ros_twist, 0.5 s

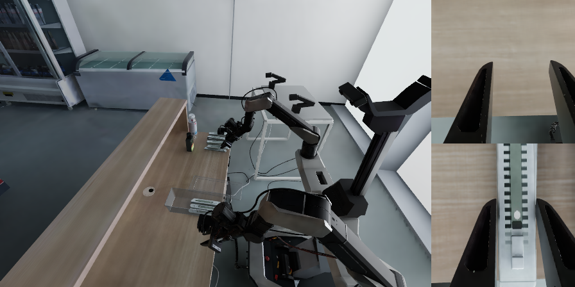R 484 -453 46, 62 -4 -78, -7 -100 -1, 22. L 500 204 136, 71 -4 -70, -6 -100 0, 33. Camera 422 538 864, 8 -78 -62, -99 -11 0

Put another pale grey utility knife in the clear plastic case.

right_twist: {linear: {x: 0.010, y: 0.144, z: 0.064}, angular: {x: 0.02, y: 0.00, z: 0.01}}
right_gripper: {position: 0.000}
left_twist: {linear: {x: 0.000, y: 0.000, z: 0.000}, angular: {x: 0.00, y: 0.00, z: 0.00}}
left_gripper: {position: 0.034}
